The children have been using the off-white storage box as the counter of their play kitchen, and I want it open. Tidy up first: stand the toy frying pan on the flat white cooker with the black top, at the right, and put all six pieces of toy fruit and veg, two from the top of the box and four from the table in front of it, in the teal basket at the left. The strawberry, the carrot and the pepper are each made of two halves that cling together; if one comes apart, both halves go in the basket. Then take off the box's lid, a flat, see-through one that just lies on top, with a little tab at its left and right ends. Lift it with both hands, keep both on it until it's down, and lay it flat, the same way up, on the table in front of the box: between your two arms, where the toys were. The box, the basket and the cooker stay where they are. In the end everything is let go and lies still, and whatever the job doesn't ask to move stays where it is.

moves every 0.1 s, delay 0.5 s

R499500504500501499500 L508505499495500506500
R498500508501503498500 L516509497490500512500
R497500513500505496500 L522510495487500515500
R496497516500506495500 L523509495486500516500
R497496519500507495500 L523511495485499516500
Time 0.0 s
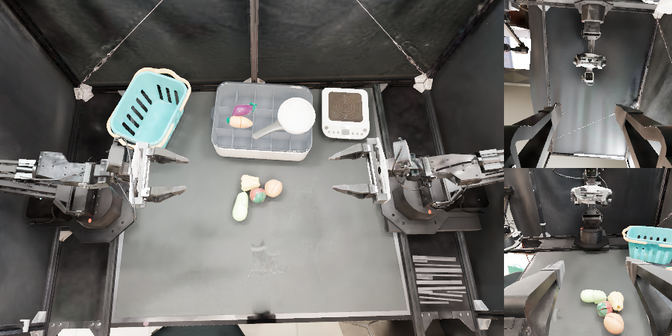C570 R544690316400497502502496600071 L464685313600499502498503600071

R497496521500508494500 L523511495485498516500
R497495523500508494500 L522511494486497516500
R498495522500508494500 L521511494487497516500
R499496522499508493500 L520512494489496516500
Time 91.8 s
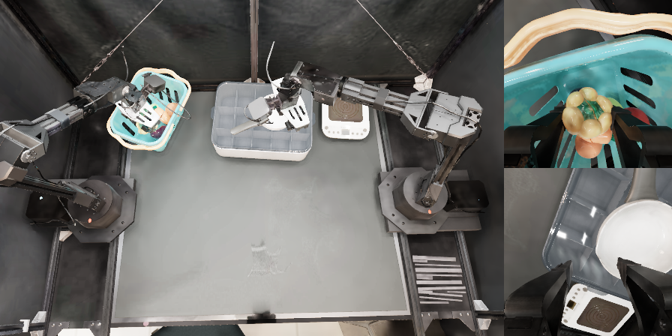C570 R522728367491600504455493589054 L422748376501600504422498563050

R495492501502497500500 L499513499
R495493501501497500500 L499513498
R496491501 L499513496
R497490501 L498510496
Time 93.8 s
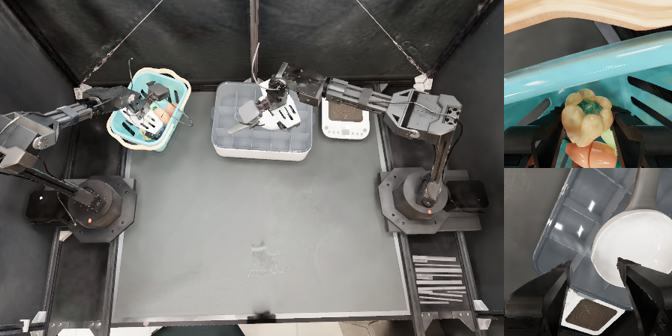C570 R518729368496600504449494586053 L421757376500600503422498563049

R468504507 L500473501
R465505509 L502461504
R463504509500502499500 L503455505503500498500
R468504509500503499500 L502457505503500498500
R481504505 L502457504
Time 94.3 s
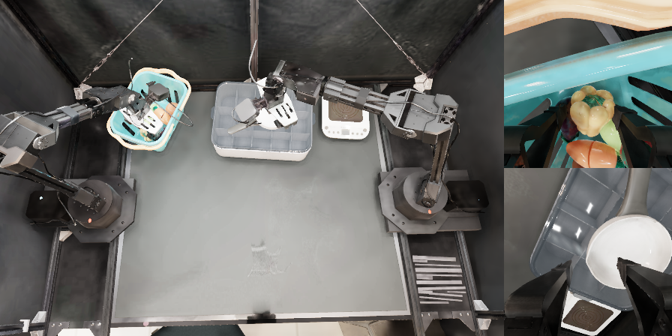C570 R514728369495600505449493586053 L421757376499600502422498563060

R493504502 L502456504
R499503501 L503457504
R500504501 L503469504
R500504501 L503474503
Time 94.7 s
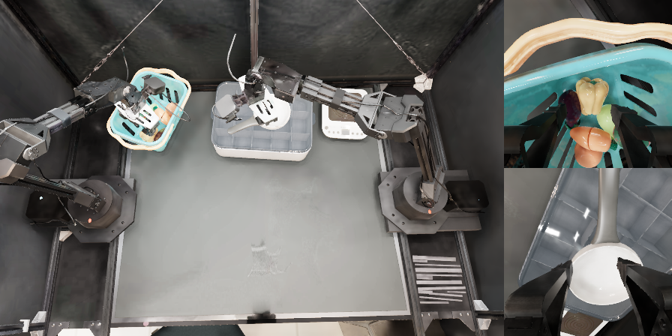C570 R502728372496600505450493587053 L420747375499600501422498563060

R500504501 L503474503
R500503501 L503475503
L504478503
L504481503
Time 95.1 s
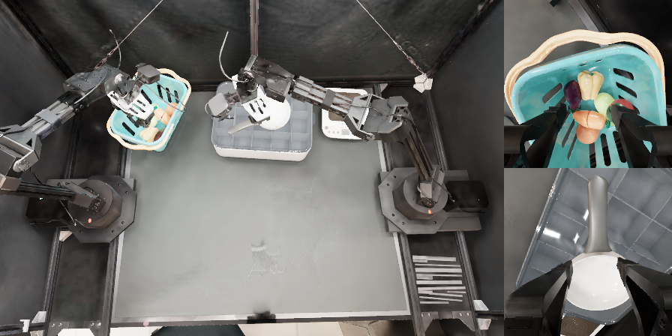C570 R499728372496600505451493587053 L420734375499600502422498563060

L503483503
L503484503
L503484503
L503484503
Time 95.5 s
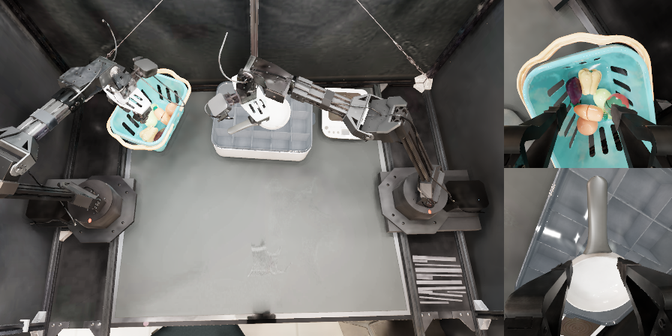C570 R499728372496600505452494587053 L420728375499600501422498563060

L503485503
L503488503
L503491502
L503493502
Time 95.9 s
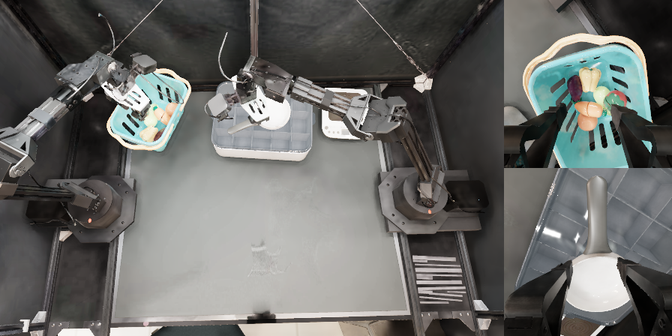C570 R499729372497600505452494587053 L420724375499600501422498563060

L503493502
L503493502
L503493502
L502495502
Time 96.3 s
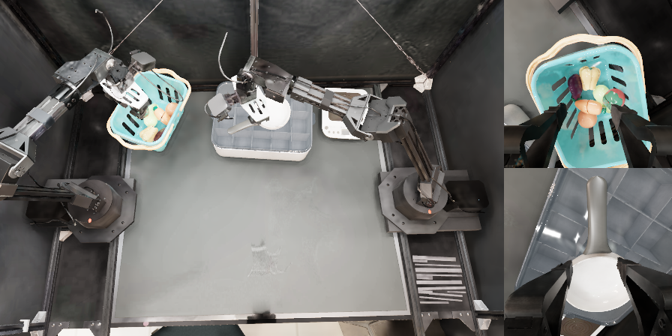C570 R499728372497600505452494587053 L420722376499600501422498563060

L501497501
L501498501
hold
hold
hold
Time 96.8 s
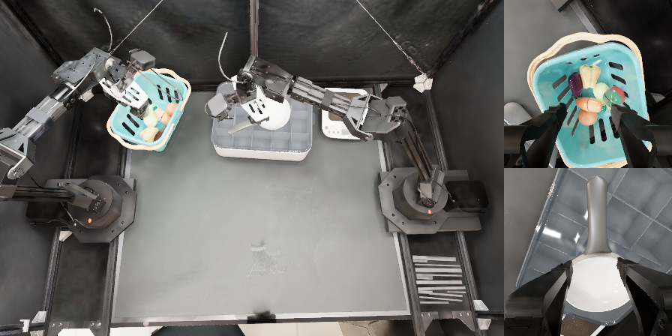C570 R499728372497600505452494587053 L421721376500600503422498563060

hold
R499512500
R497524500
R497530500
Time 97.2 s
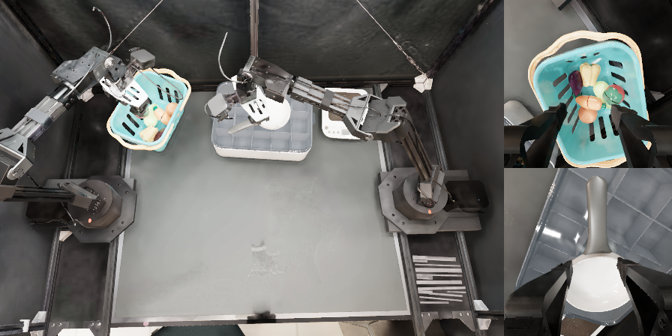C570 R499728372497600505452494587053 L421720376500600503422498563060

R498531500
R500528500
R499524498
R500520499
R501516498
R501510498
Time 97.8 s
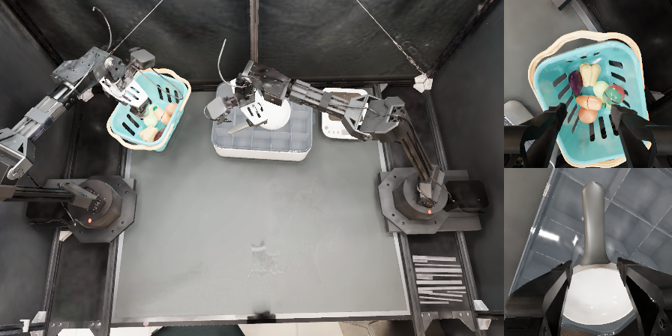C570 R497735373495600506452493587053 L421720376500600503422498563060

R502507498
R502505497
R502505497
R502504499
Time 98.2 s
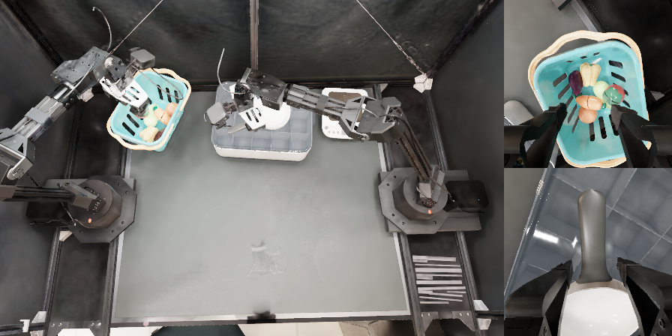C570 R496741373495600506452493587053 L421720376500600503422498563060

R502504498
R502503498500499499460
R501502499500499499460
R500500499500499500461
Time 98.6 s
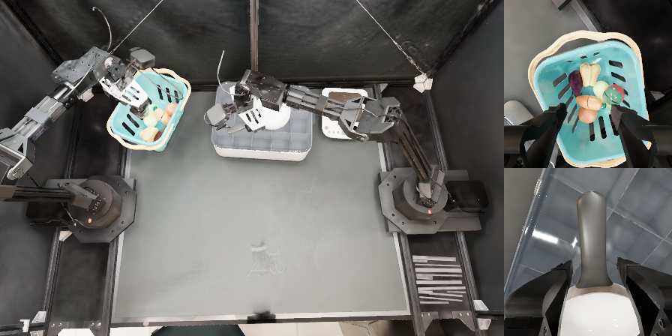C570 R496743373496600506452493587053 L421720376500600503422498563060

R500500499500499500468
R500500499500499500468
R500500499500499500468
R500490499
R500481499500498500490
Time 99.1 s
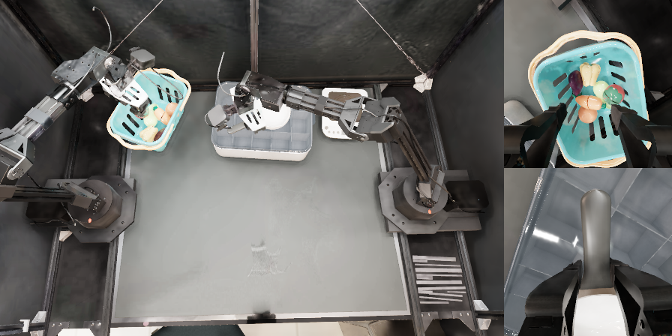C570 R497743373496600505452494587033 L421720376500600503422498563060

R511474501500495501490
R521471502500492502490
R533476506501492502490
R540485508501493502490
R542492509501494502490
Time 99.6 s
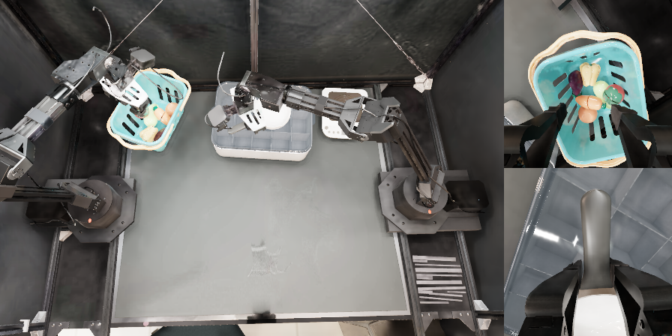C570 R497743373497600505451494587033 L421720376500600503422498563060

R543494509501494502490
R542495507500494501490
R542495507500494501490
R542496506500495501490
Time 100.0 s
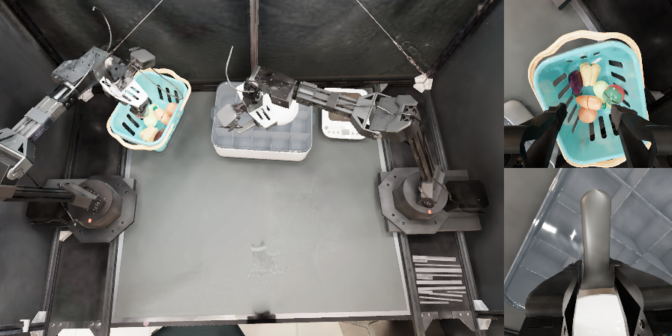C570 R505737372497600504442495581033 L421720376500600503422498563060

R543498506500495501490
R542499506500494501490
R543499506500494501490
R542499506500494501490
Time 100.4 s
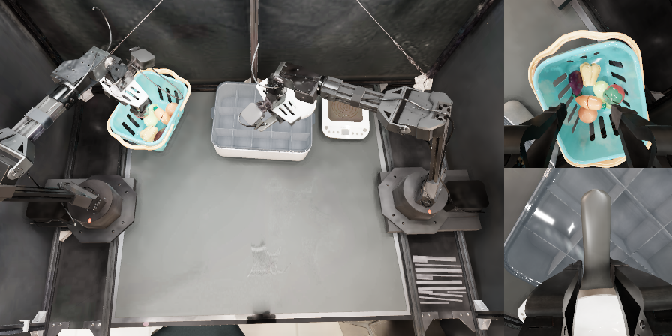C570 R520736374496600504434495575033 L421720376500600503422498563060

R542499506500495501490
R543501506500495500490
R543502505500495500490
R542503505499494500490
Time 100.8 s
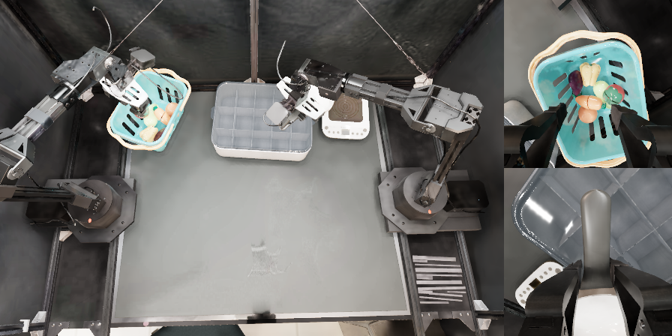C570 R534736376496600504428494569033 L421720376500600503422498563060

R538514504499495500490
R533525504499496500490
R527529503500497500490
R518520502
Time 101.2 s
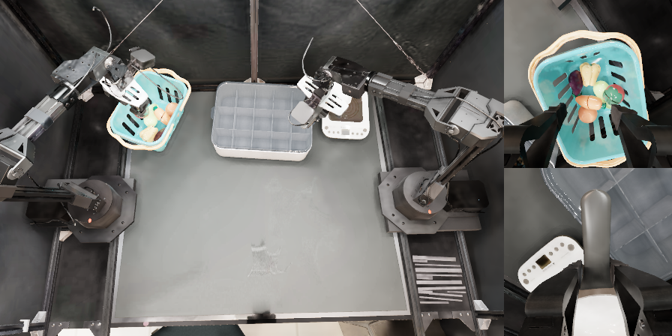C570 R549736378495600504422493562033 L421720376500600503422498563060

R509520501
R504521501
R503524501
R503522500
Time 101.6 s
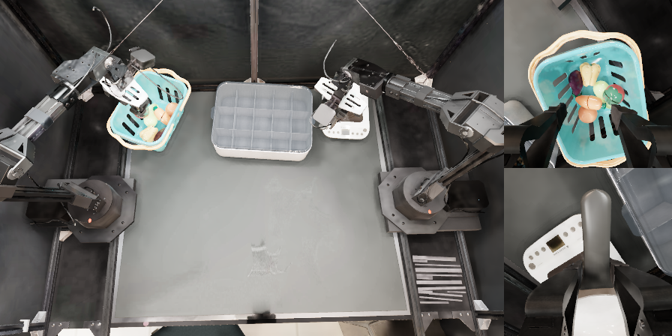C570 R562741380494600504417493555033 L421720376500600503422498563060

R503519500
R504517500
R504515500
R504514500
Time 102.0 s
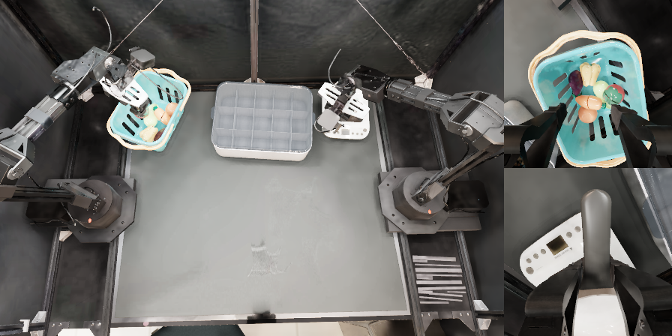C570 R564747380493600505416492554033 L421720376500600503422498563060

R504513500
R504514500
R504511500
R504508500
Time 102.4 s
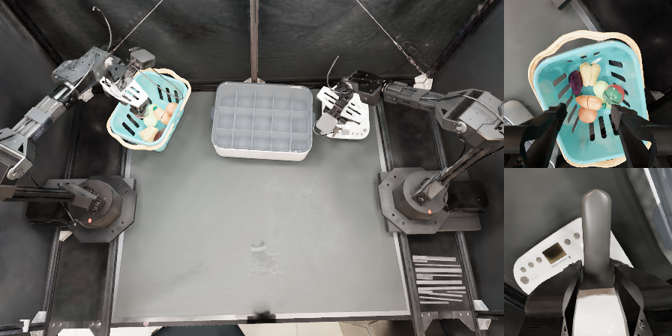C570 R564752380493600505416491554033 L421720376500600503422498563060

R504506500
R504506500
R504506500
R503503500
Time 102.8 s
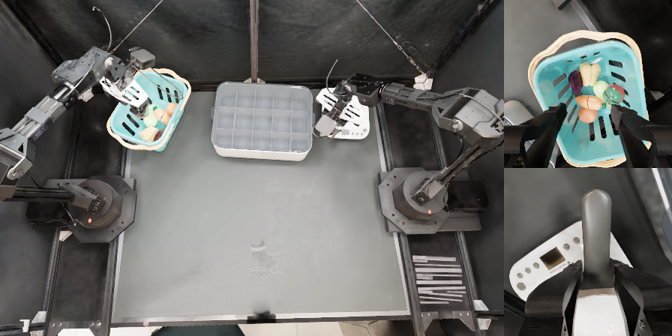C570 R564754380493600505416491554033 L421720376500600503422498563060

R502502500
hold
hold
hold
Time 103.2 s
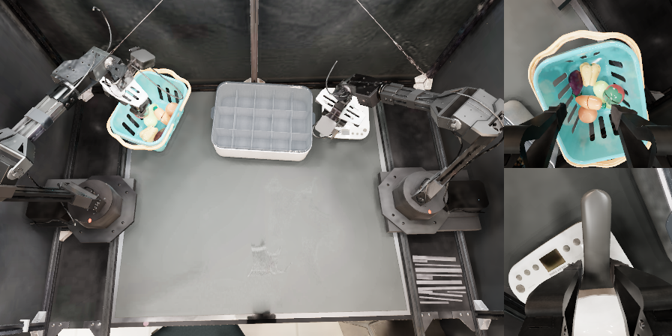C570 R564756380494600505417492554033 L421720376500600503422498563060

R500499500500500500515 L508501501499498499500
R500500500500500500515 L515502503499496498500
R500486500500500500510 L526503505498492496495
R500472500 L534503507498490494495
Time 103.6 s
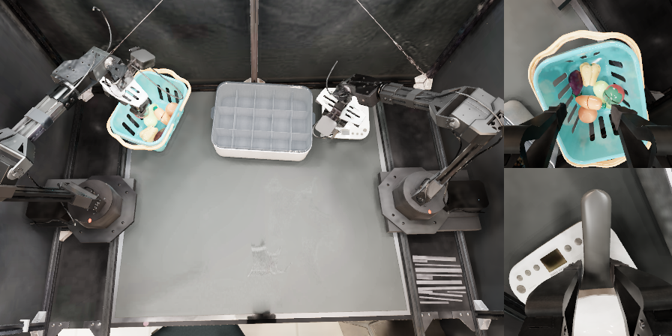C570 R565756380494600504417493555033 L421720376500600503422498563060

R497464501501496504500 L539503508497490493493
R494463503503491507500 L542503509497489492500
R494471503503492507500 L533502508498491494500
R492473503504490508500 L533504507498491494500
R490473502504488510500 L536505508498490493500
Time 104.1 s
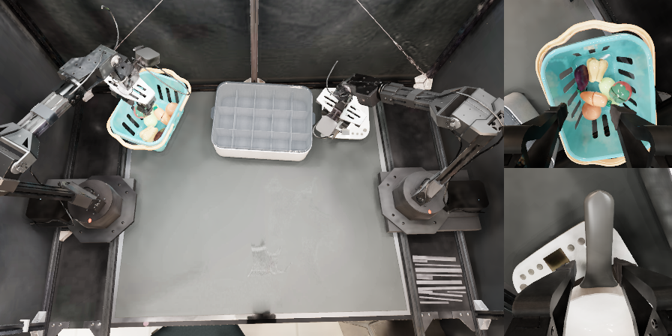C570 R565755380495600503417494555046 L427721378503600501418502557057

R491477503504490509500 L531504506499492494500
R488480502504490509495 L531507506498491494495
R483483501504487510495 L535509508498488492495
R485487501503490508500 L527507506499491494494
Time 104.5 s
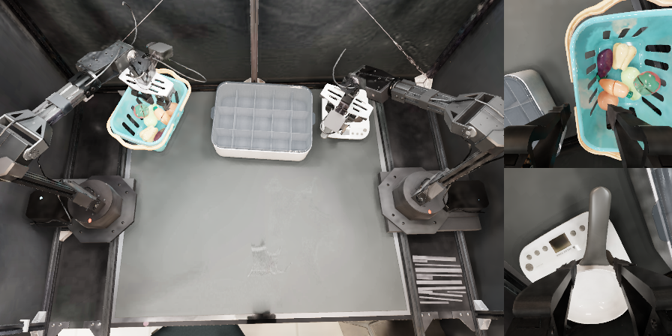C570 R565745379490599504412489546045 L439722381511599499412510546052

R484490500503491508500 L527510505499492494492
R483493500503490509500 L527511506499492494494
R482493501503490509500 L528512507499492494500
R489496500502495506500 L518507504499495496500
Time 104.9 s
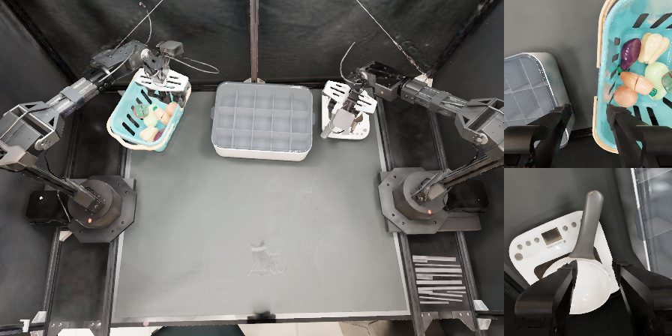C570 R563738379480598505407479531042 L450725384518598498408518534049

R490498499501496504500 L515507503499496496495
R490499499501495504500 L513507503500496496495
R489500498501495504500 L512507503500496497500
R490501498501496504500 L511506501500496497500
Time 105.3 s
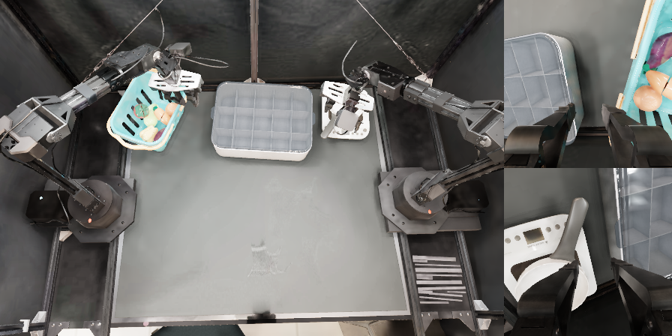C570 R558736379470595504406470517041 L459729387525597498406525523040

R492501498500497503500 L509505500500497498500
R492502497500497503500 L507505501500497498500
R492501498500497502500 L506506500499498498500
R492501497500497502500 L506505499499498498500
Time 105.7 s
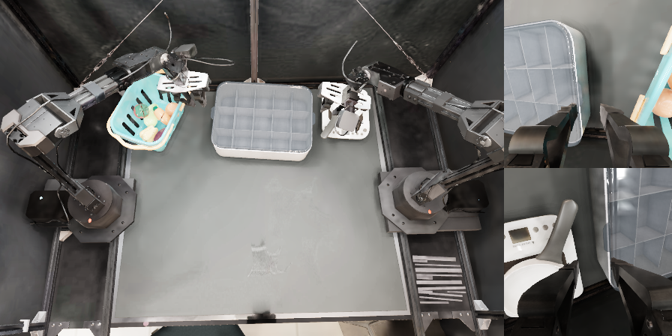C570 R555735379465594504407465510041 L464733389529596498406529517036

R492501497500497502500 L506505499
R494501498 L504502500
R495501498
R496501497
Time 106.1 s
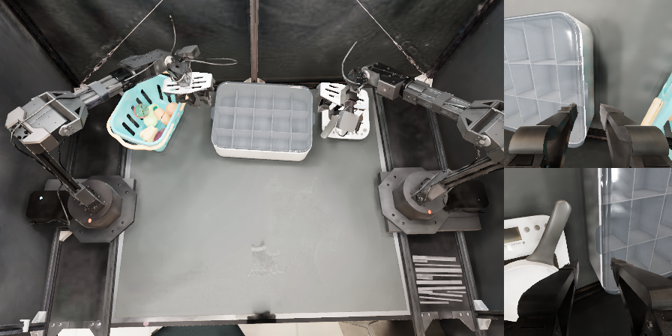C570 R553735379462592504408462505041 L467735390532595499406531514036

R497500498 L500498499
R496500498 L501498499
R497500498 L500498499
R497500498
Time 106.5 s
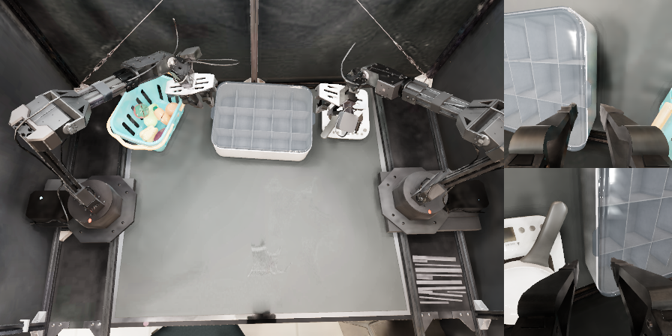C570 R552736379460592503408460502041 L468737390533595499406532512036

L500498499
L499498499
L500498499
hold
hold
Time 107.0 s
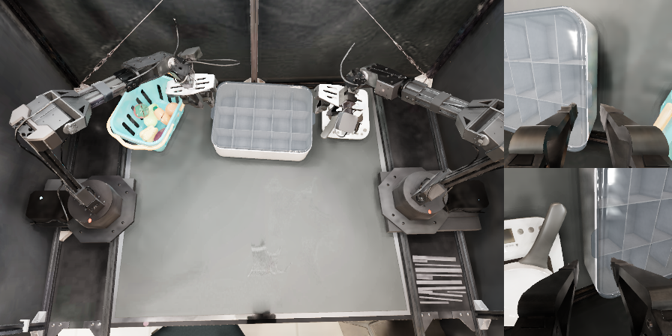C570 R552736378460592503408460502041 L468737390533594499406533512036

hold
hold
R496508502 L503508500500499500500
R493514502 L506515500
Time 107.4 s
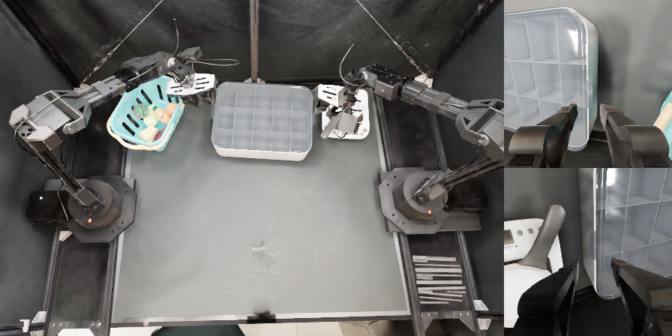C570 R551736378460592502408460502041 L468737390533594499406533512036

R495514501 L506515500
R496513500 L505518500
R497513500 L504518500
R496513499 L504518500
R498509498 L502514499
R499508499 L502512499
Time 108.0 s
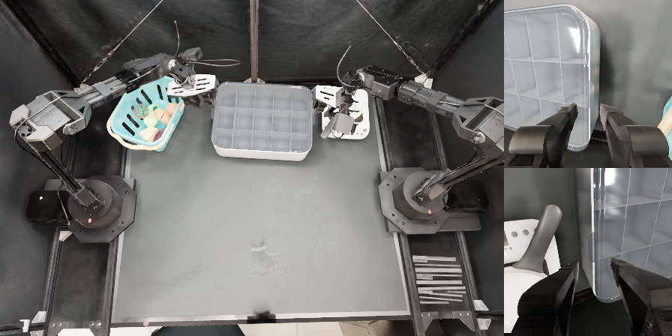C570 R550738379460591503409460502041 L470738390534594500407534512036

R499509499 L502513500
R498510500 L503514499
R499508498 L502513499
R500507498 L502512499
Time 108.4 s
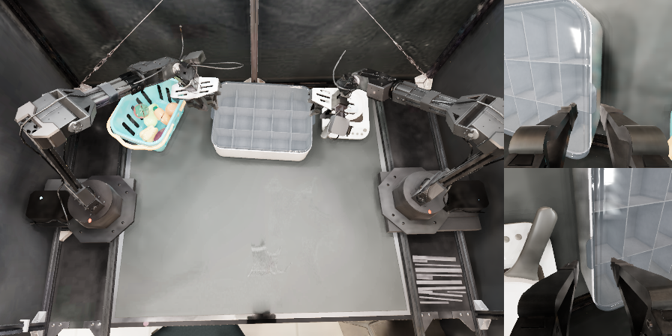C570 R548742379460591503409459503041 L471741390534594500407534511036

R499507498 L501513499
R500505499 L501511499
R501504498 L500508499
R501502498500499500492 L499507499499500501492
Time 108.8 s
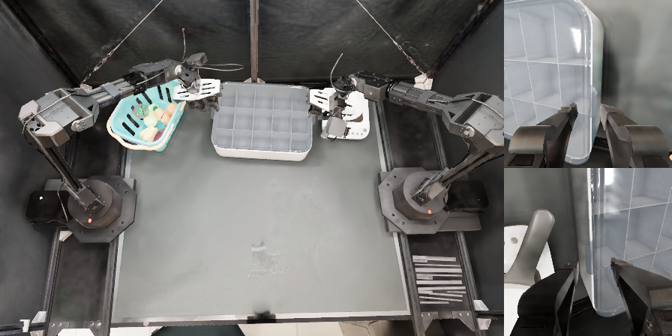C570 R547744379460591503409459503041 L472743390534594500407534511036

R502503498500499499492 L499507499499500501492
R502502498500499499484 L499506499499500501484
R502502498500499499484 L499507499499501501484
R502502499500499499484 L499505499499501501486
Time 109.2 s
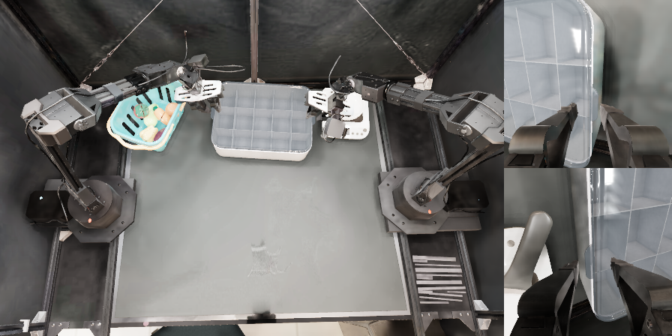C570 R546746379460591503409459503041 L473745390534594500406534511036

R501502499500500500487 L500504500499500500488
R501501499500500500487 L499504500499500501493
R501501500500500500492 L499503499499500501493
R501501500500500500492 L499503499499500501493
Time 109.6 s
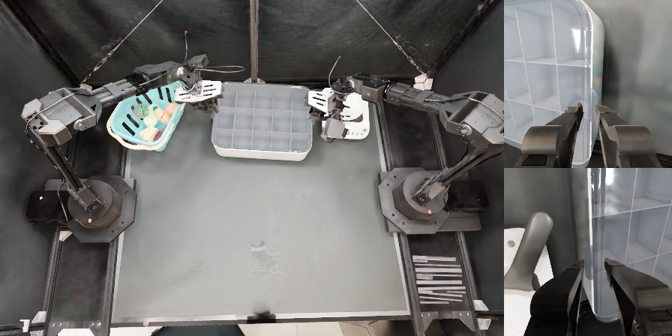C570 R546746379460591503409460502025 L473745390534594500406534510020

R500500500500500500492 L500503499
L500503500
L500503500
L500503499
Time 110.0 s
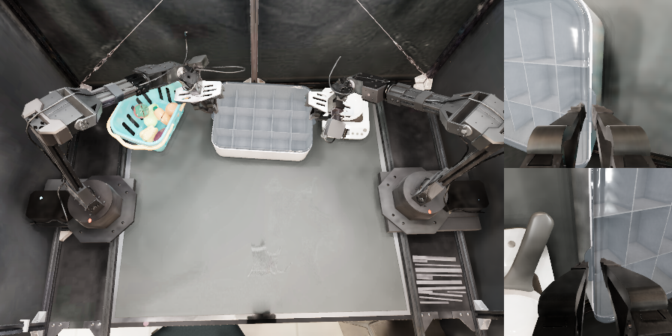C570 R546746379460591503409460502020 L473746390534594500406534511017

L499503499
L500503500
L500503499
L500503500
L500503499
L499503499
L500503500
L500503500
L499504499
L500503499
R500500500 L501501499
R499499500 L501500500
R498498500 L501499500
R498497500 L502498500
R498495500 L503496501
R496493500 L504494500
R496489500 L503489500
R496484500 L502485500
R495480495 L502480495
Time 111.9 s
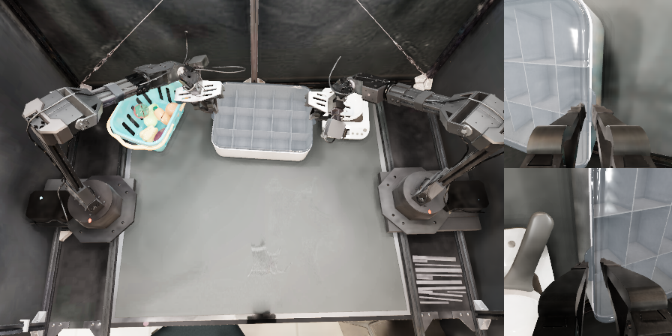C570 R546746379460591503409459502020 L473746390534594499406533511017

R495476490 L501475490
R494480479 L499478479503500498490
R493486470 L498485469
R493492462 L498490461
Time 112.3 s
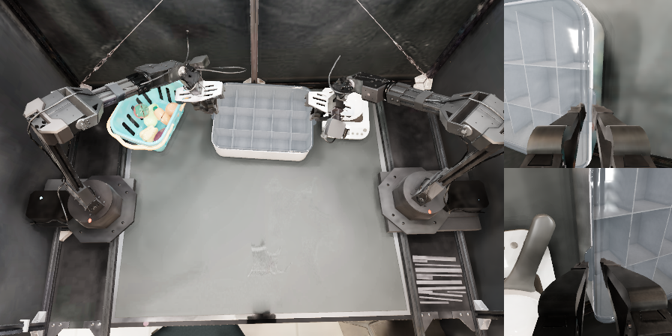C570 R547746378461592501408461503020 L473745389532595498406532510017

R493494460 L497492460
R494495467 L499493466
R494495467 L499493467
R494495464 L498493464
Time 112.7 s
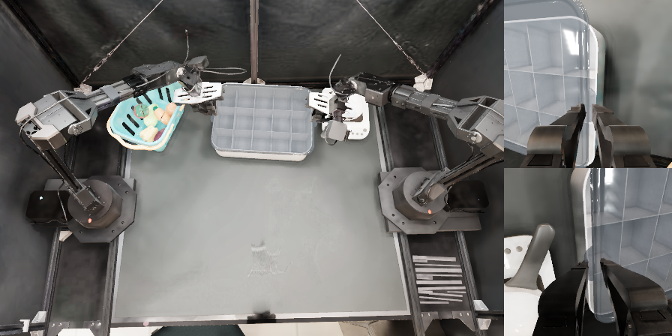C570 R546741373461592502408461503020 L473741384532595498406532510017

R494496464 L498493464
R494496465 L499494463
R494496463 L498495462
R494496465 L498495464
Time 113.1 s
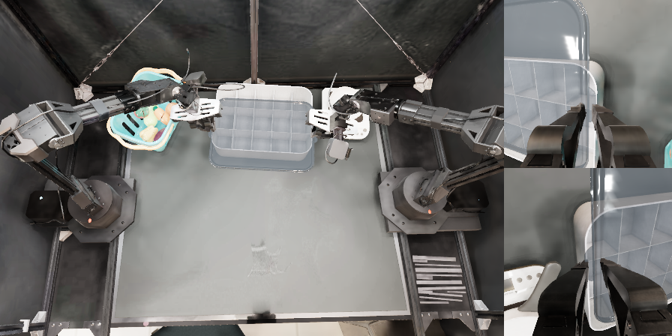C570 R545740360461592502408461503020 L472741371532595498406532510017

R494496464 L498494464
R494497463 L498495462
R494496465 L498496463
R494498465 L499496464
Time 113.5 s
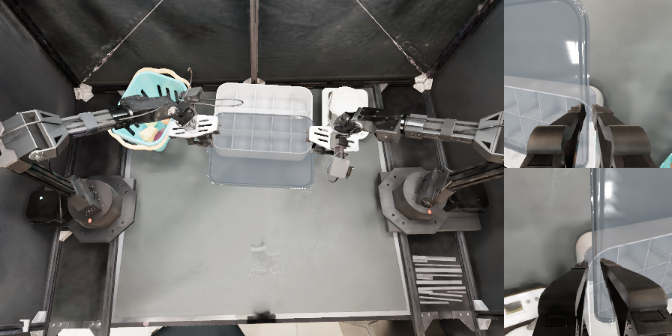C570 R544740347461592502408461502020 L471740357532595498406532510017

R494499464 L498498463
R494499465 L498498464
R494508468 L499508467
R494518471 L499517470
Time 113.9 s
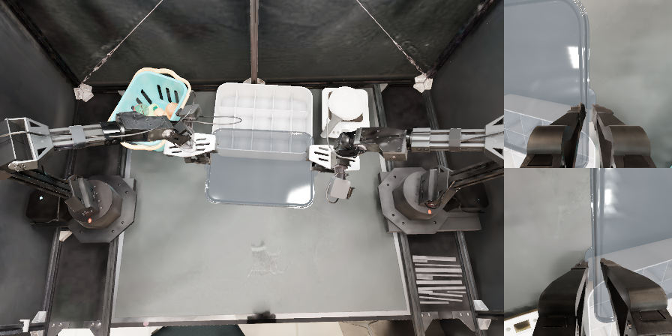C570 R543740333460592502408460502020 L470740344532595498406532510017

R495520476 L499520475
R496527485 L500527485
R496531493 L501532493
R497532497 L501534497
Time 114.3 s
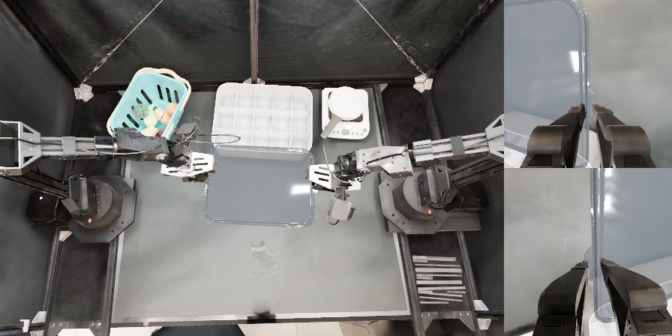C570 R543740320460592501408460502020 L469740330533595498406533510017

R497521498 L502522498
R497517498 L502519498
R497516499 L502517499
R497516499 L502517499
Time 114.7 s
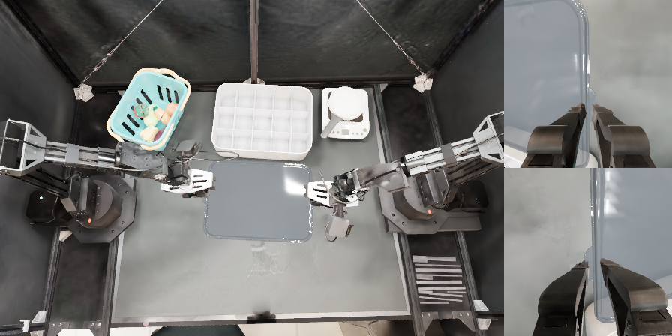C570 R542749312460591501409460502020 L468749323533594499406533510016

R496513499 L502514500
R496510500 L502511500
R496507500 L502509500
R497507500 L503508501
